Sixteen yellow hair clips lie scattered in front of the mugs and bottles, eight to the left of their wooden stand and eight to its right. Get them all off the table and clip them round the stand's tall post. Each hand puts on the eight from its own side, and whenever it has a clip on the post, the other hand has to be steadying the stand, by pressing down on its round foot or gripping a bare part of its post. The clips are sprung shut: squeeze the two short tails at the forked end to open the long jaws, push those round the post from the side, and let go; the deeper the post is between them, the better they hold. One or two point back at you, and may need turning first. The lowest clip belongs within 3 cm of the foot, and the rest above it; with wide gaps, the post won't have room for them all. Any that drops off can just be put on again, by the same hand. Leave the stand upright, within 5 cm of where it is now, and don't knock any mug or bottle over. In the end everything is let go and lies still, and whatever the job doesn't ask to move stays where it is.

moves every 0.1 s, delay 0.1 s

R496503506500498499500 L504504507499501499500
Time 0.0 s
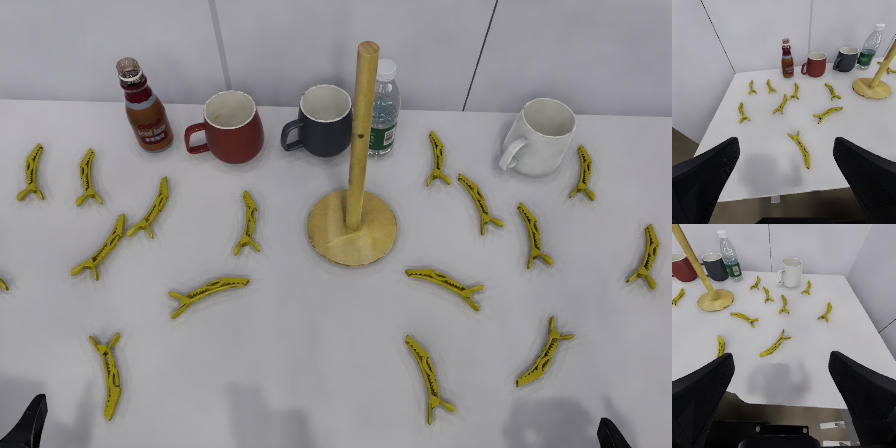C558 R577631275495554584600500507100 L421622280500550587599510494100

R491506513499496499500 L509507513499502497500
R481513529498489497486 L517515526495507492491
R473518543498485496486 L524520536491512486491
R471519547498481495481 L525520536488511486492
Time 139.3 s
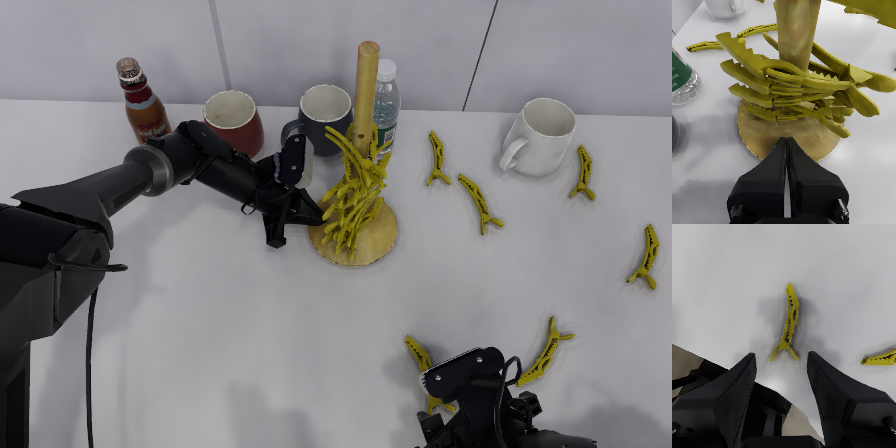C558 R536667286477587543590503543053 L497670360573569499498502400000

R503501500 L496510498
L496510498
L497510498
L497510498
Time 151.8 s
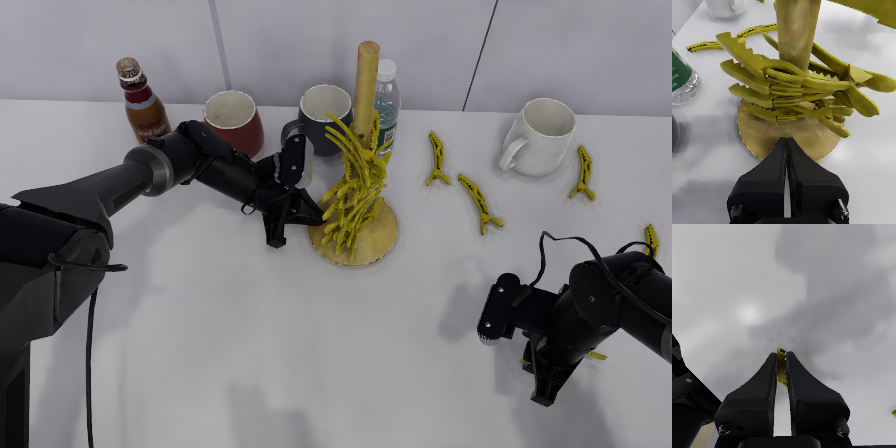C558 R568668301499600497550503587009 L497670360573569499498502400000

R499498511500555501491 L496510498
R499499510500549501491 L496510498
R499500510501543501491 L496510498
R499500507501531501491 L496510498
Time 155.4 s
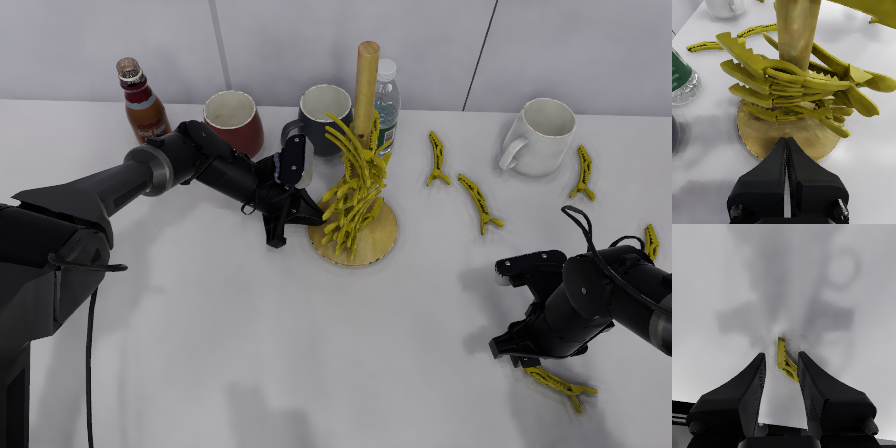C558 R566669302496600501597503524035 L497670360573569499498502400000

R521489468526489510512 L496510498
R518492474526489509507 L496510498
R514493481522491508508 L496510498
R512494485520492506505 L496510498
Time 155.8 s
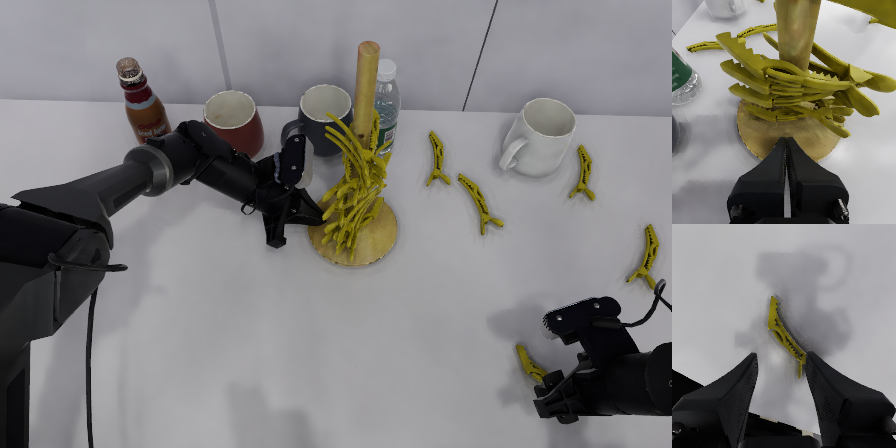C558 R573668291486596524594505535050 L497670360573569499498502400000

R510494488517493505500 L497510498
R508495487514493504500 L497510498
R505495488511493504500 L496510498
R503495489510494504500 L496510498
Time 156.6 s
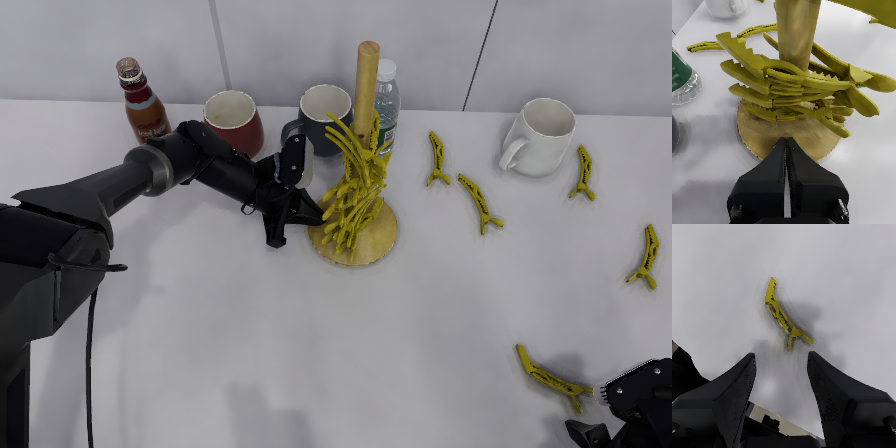C558 R580667284477587544589501545054 L497670360573569499498502400000

R498496503 L496510498
R498496503 L496510498
R498496503 L496510498
R499496503 L496510498
R499497503 L496510498
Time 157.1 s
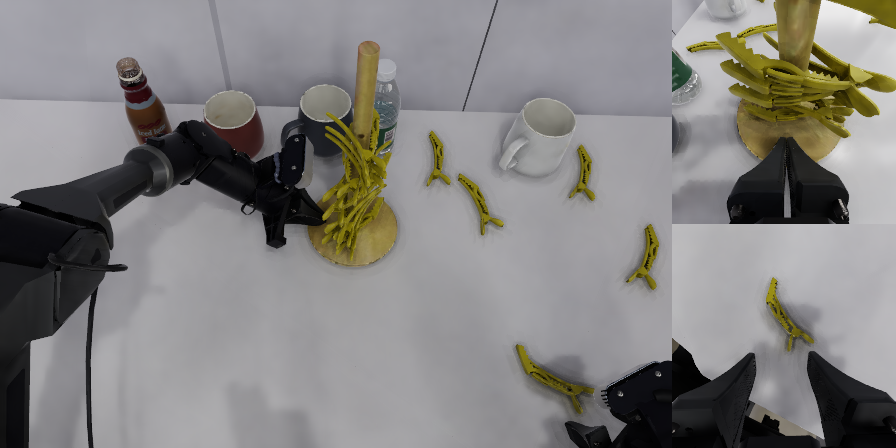C558 R579667283476586545589501545054 L497670360573569499498502400000

R499497502 L496510498
R500498501 L496510498
L497510498
L497510498
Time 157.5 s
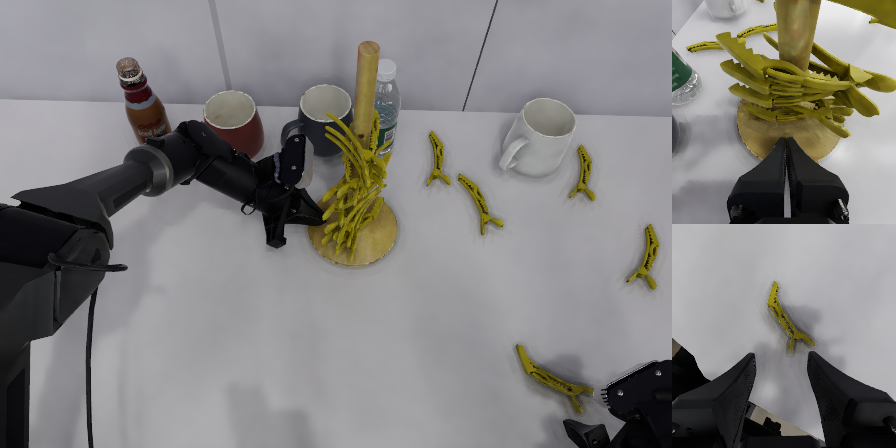C558 R579667284475585546589502545054 L497670360573569499498502400000

L496510498
L496510498
R500499502499498498500 L496510498
R500499504498496497500 L496510498
R498500509494491493500 L496510498
R498502512490486489500 L496510498
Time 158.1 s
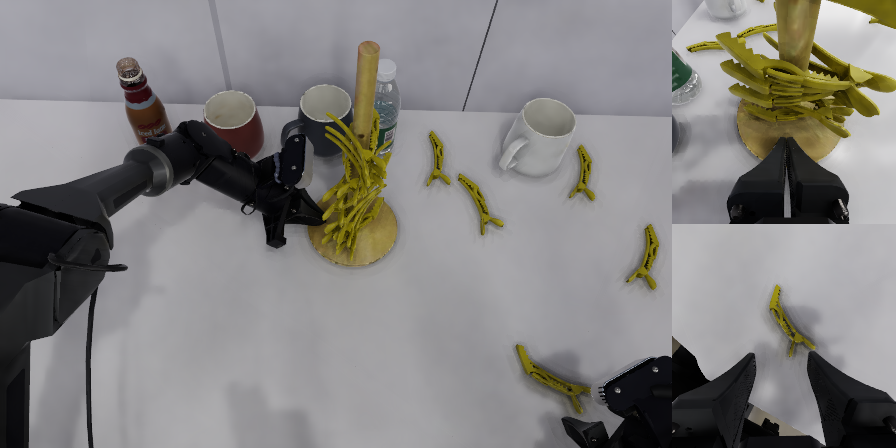C558 R578666285474586544587501549054 L497670360573569499498502400000

R498504515485481485492 L496510498
R498504517483477482492 L496510498
R498504518482475480490 L497510498
R498504518483474479494 L497510498
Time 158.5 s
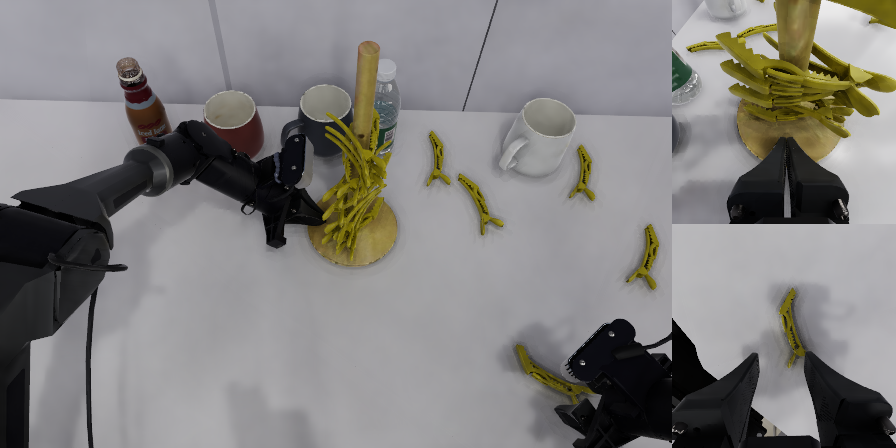C558 R576665289479595524573499569045 L497670360573569499498502400000

R498504517485477481500 L496510498
R497503514486480484500 L496510498
R498503509489486488500 L496510498
R499503507492490491500 L496510498
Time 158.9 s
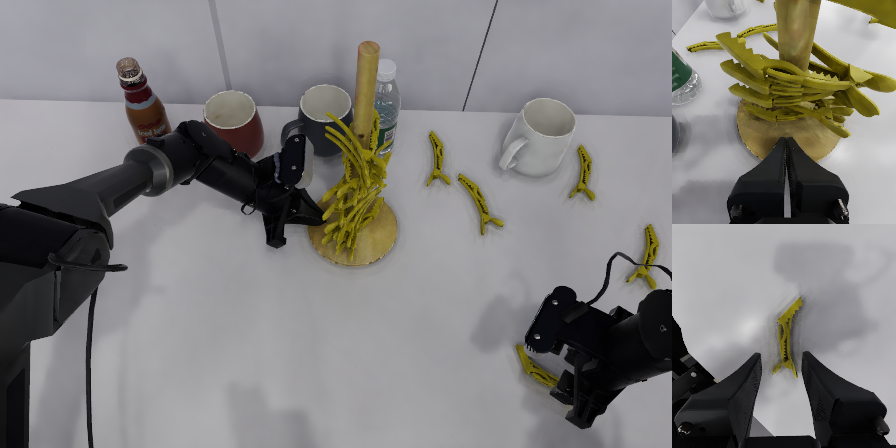C558 R576665296493600503553502585041 L497670360573569499498502400000

R501503503496494495500 L496510498
R501502501498497497500 L496510498
R501502500 L496510498
R501502501 L496510498
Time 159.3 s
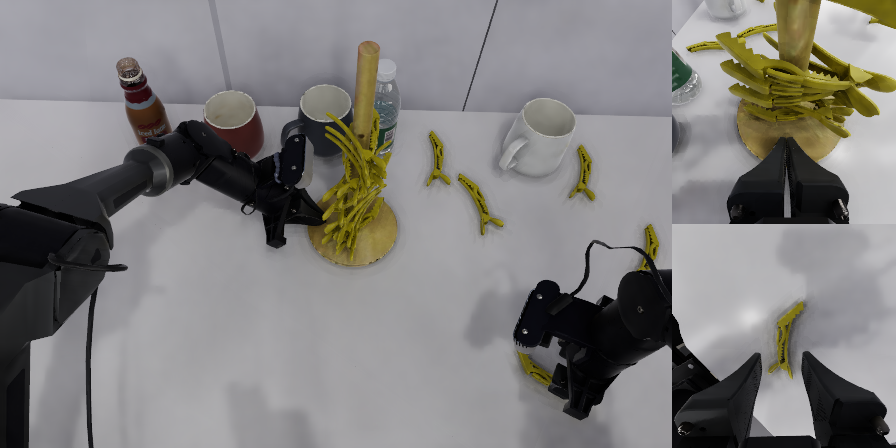C558 R576665297497600498549503587041 L497670360573569499498502400000

R501502501 L496510498
R501502501 L496510498
R501502501 L496510498
L497510498
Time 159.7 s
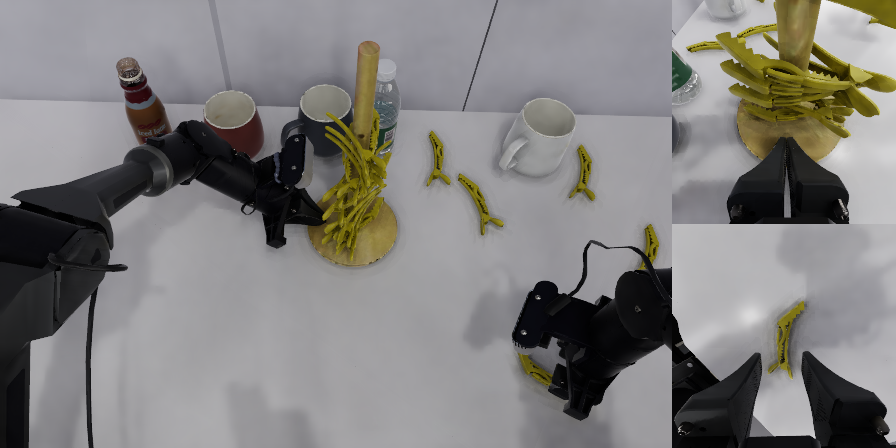C558 R576666297498600497548504588041 L497670360573569499498502400000

L496510498
L496510498
L496510498
L496510498
L496510498
R504511499500500500492 L496510498
R507523497500500500492 L497510498
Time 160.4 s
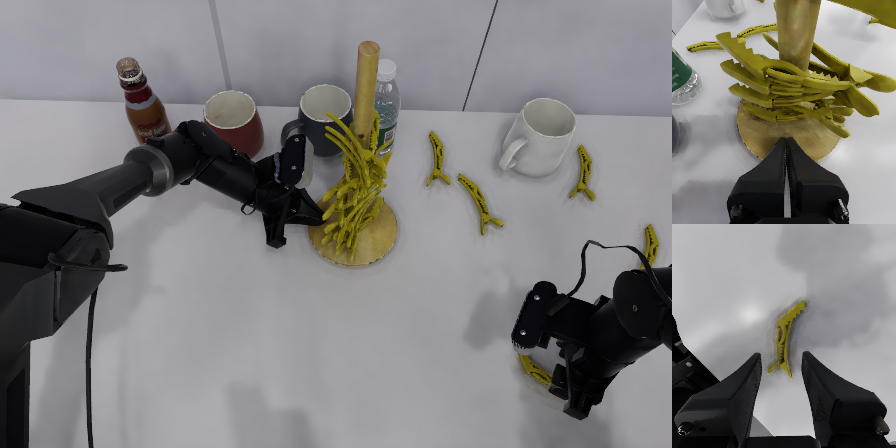C558 R576666297499600497547504588040 L497670360573569499498502400000

R507526495500499500494 L497510498
R507523494 L496510498
R505514496 L496510498
R504508497 L496510498
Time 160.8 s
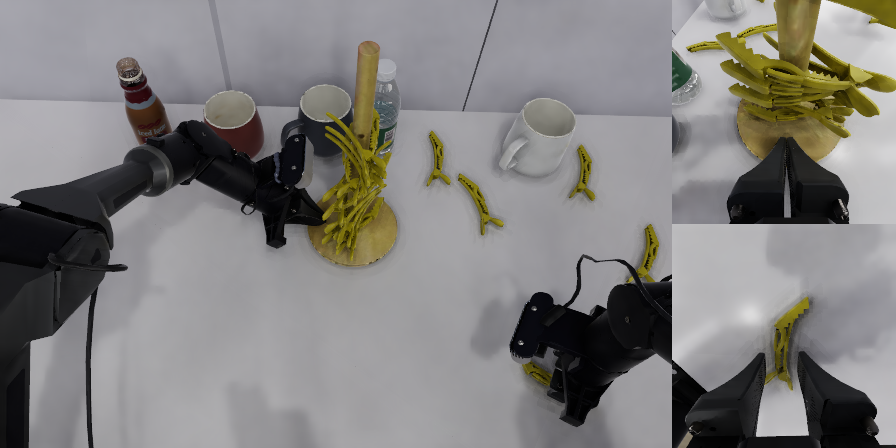C558 R577672296499600497547503588033 L497670360573569499498502400000

R503504496 L496510498
R502503495 L496510498
R502503495 L496510498
R502503495 L496510498
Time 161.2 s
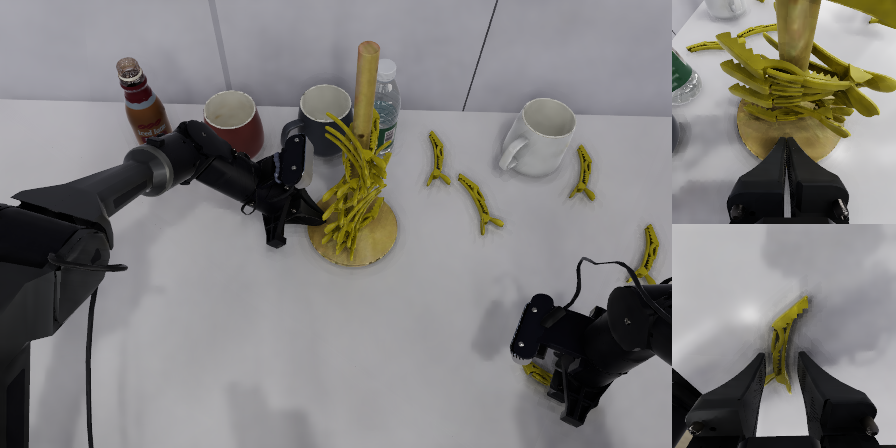C558 R578673297499600497547503588033 L497670360573569499498502400000

R501502497 L496510498
R500501498 L496510498
R500500499500500500473 L496510498
R500500500500500500473 L496510498
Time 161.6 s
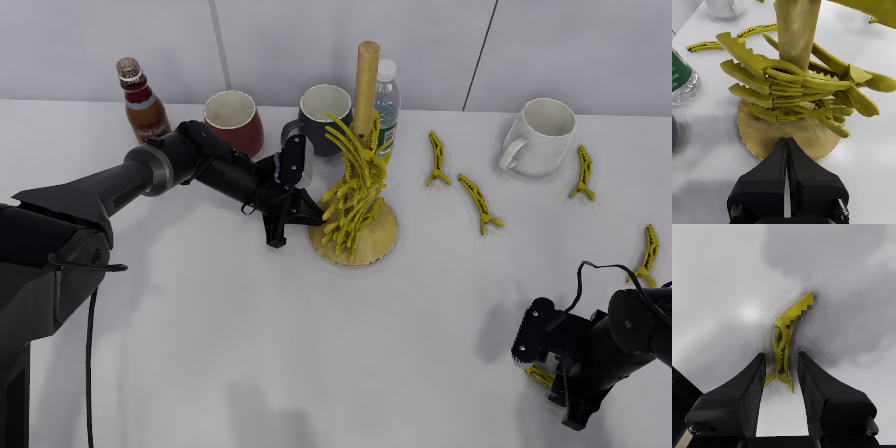C558 R578674296499600496547504588026 L497670360573569499498502400000

R500490500500500500486 L496510498
R500480500500500500493 L496510498
R500479502500501500494 L496510498
R500482504501502500494 L497510498
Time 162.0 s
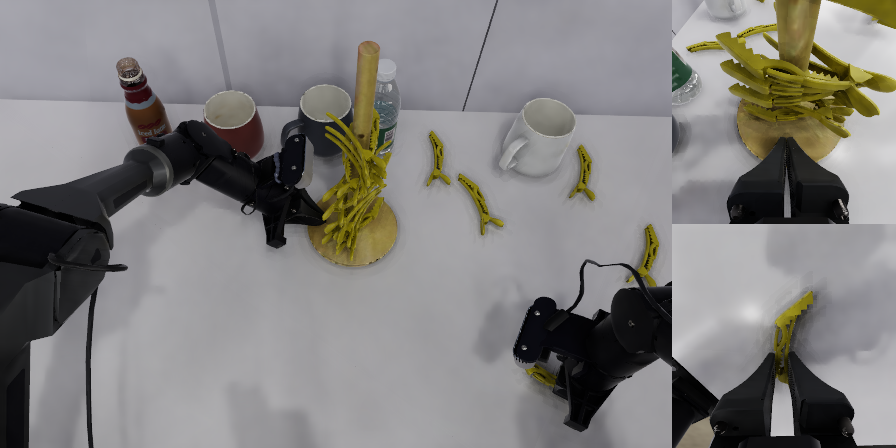C558 R578672295499600496547504588013 L497670360573569499498502400000

R499487519501509500490 L496510498
R499488534501516500490 L496510498
R499492543501520500490 L496510498
R499497543501520500490 L496510498
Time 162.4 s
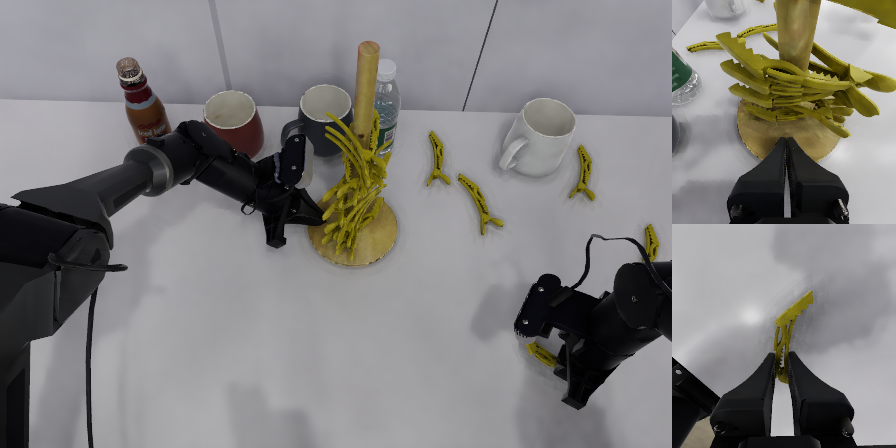C558 R578668301498600497554503584013 L497670360573569499498502400000

R500501528500514500490 L496510498
R500501516500508500490 L496510498
R500500507500504500490 L497510498
R500498505 L497510498
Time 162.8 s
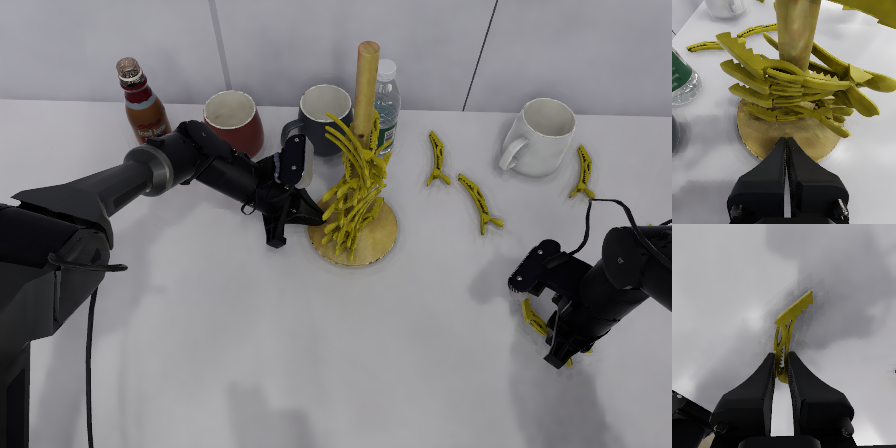C558 R578669309498600497566504575013 L497670360573569499498502400000

R500497504 L496510498
R500497504 L496510498
R500497505 L496510498
R500498504 L496510498
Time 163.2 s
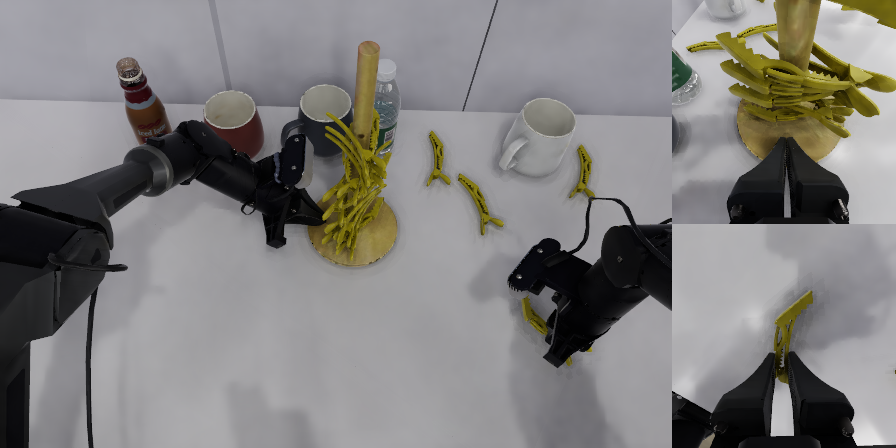C558 R578669309498600497566504575013 L497670360573569499498502400000

L496510498
L496510498
L496510498
L496510498
L496510498
L497510498
L497510498
R500508500 L496510498
R500516500 L496510498
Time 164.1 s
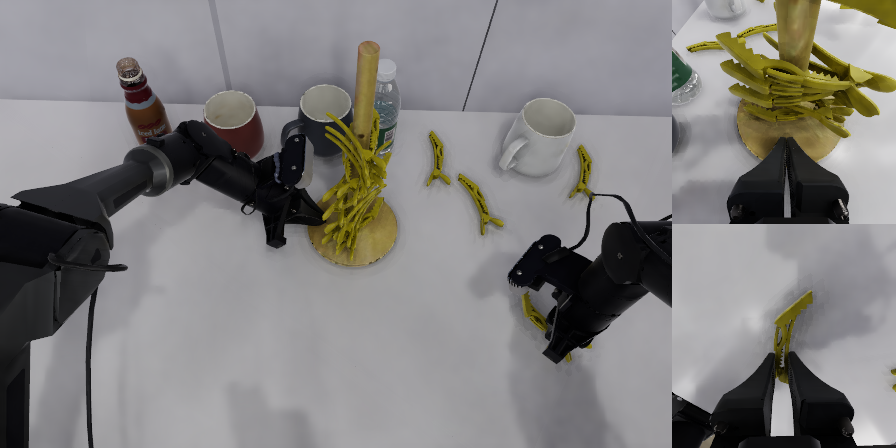C558 R578669310498600497567504574012 L497670360573569499498502400000

R500518500 L496510498
R500517499 L496510498
R500511498 L496510498
R500506498 L496510498
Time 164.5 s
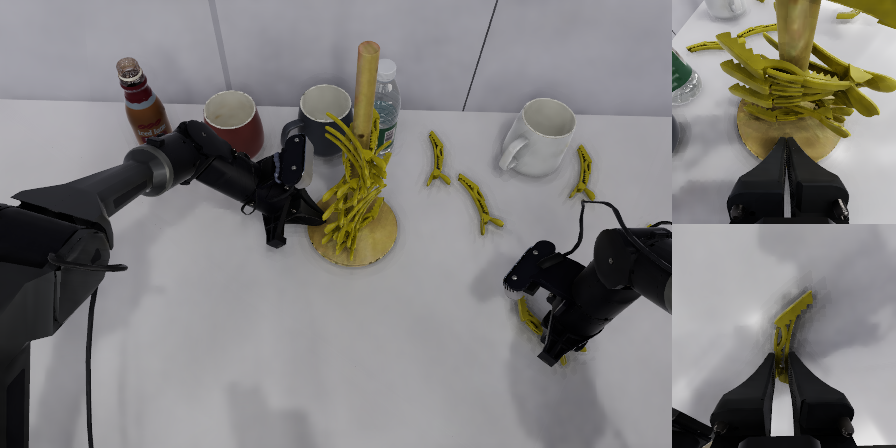C558 R578673310498600497567504574012 L497670360573569499498502400000

R500504498 L496510498
R500503498 L496510498
R500503498 L496510498
R500503498 L496510498
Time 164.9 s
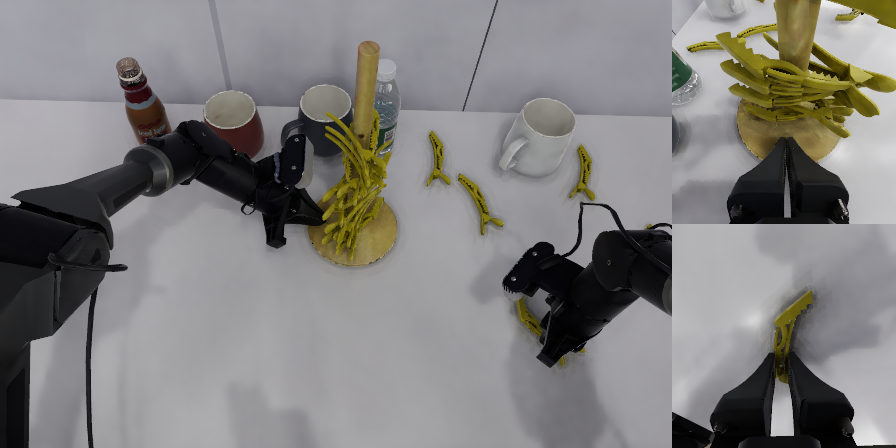C558 R578674310498600497567504574012 L497670360573569499498502400000

R500502498500500500522 L496510498
R500501499500500500522 L496510498
R500491499500500500516 L497510498
R500480499 L497510498
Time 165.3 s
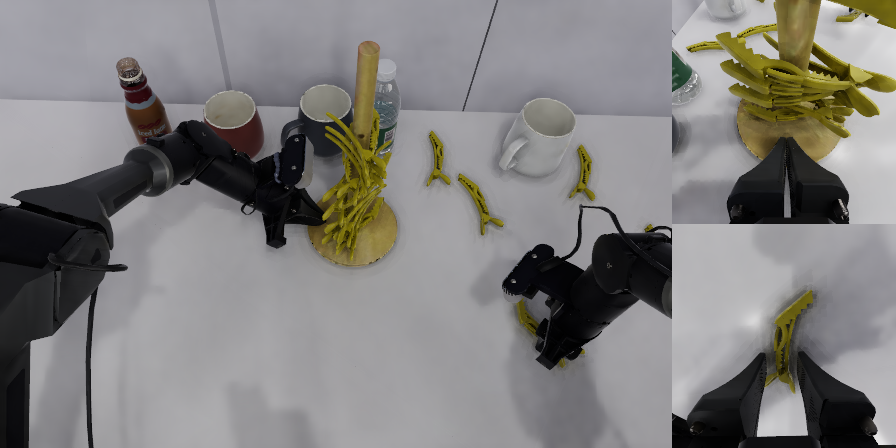C558 R578674310498600497567504574032 L497670360573569499498502400000

R501479499503501502500 L496510498
R501480501505502504500 L496510498
R505483497514508511514 L496510498
R508484490520512518514 L496510498
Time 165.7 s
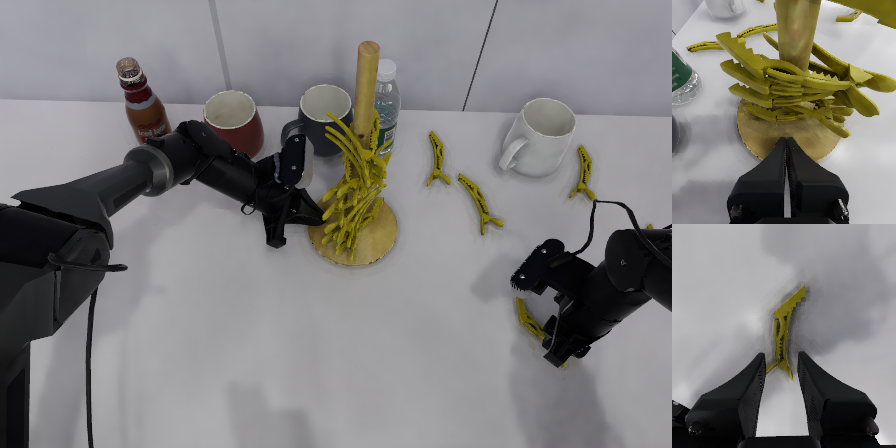C558 R579670309496600500569503572036 L497670360573569499498502400000

R510488488524514521515 L496510498
R510490491525513520509 L496510498
R508492494521510515506 L496510498
R506493496518507512500 L496510498
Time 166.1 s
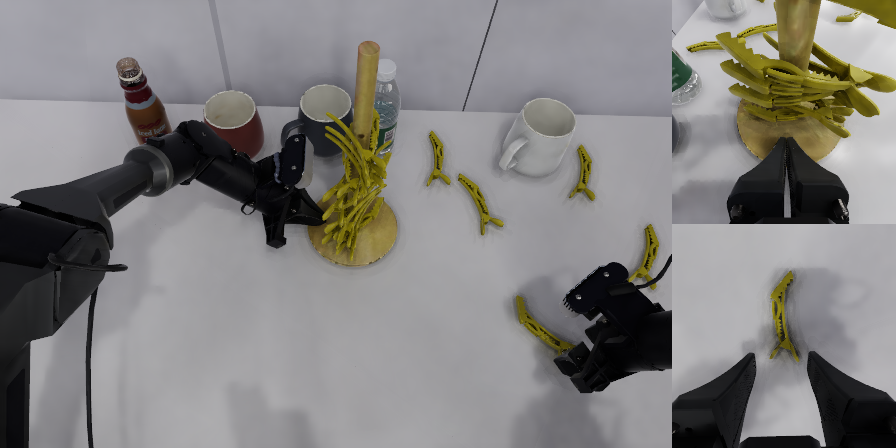C558 R582668304477594524579504561054 L497670360573569499498502400000

R504493498513505508500 L496510498
R503494499509503505500 L496510498
R500494501506501503500 L496510498
R498495501503499502500 L496510498
